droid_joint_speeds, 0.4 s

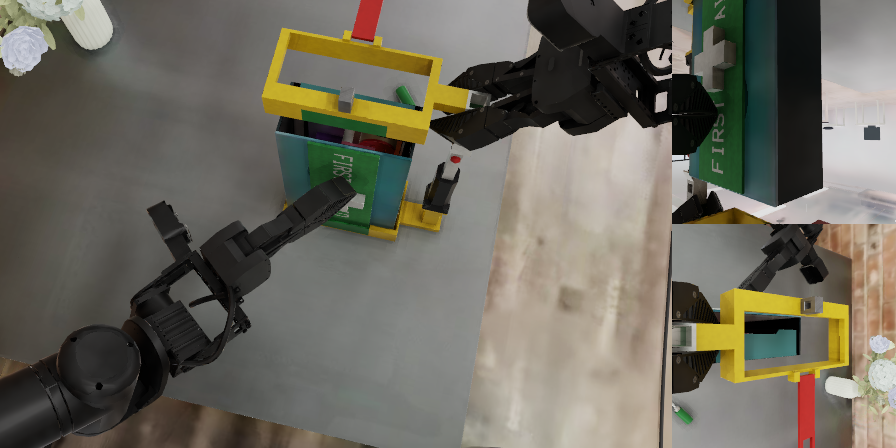R joints -91 -53 64 -109 -76 69 29, 495 -68 300, 22 62 -75, 94 -34 0, 21. L joints 96 114 63 -120 158 -5 -23, 473 42 179, 51 -86 -9, 4 -8 100, 0. Camera 197 81 901, 31 -4 -95, -12 -99 0

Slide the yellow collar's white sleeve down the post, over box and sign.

[0.00, 0.00, 0.00, 0.00, 0.00, 0.00, 0.00, 0.93, 0.00, 0.00, 0.00, 0.00, 0.00, 0.00, 0.00, 1.00]
